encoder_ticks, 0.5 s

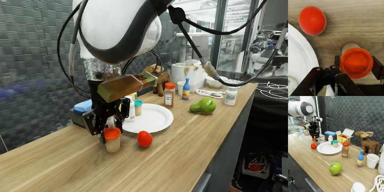R joints 16 27 6 -102 -4 127 23, 606 245 45, -1 0 -100, -1 100 0, 50. Camera 299 432 298, 64 -68 -37, -73 -68 -3
2233,2350,2121,891,2001,3497,2311,50

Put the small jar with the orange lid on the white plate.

2204,2277,2123,862,2009,3453,2241,10
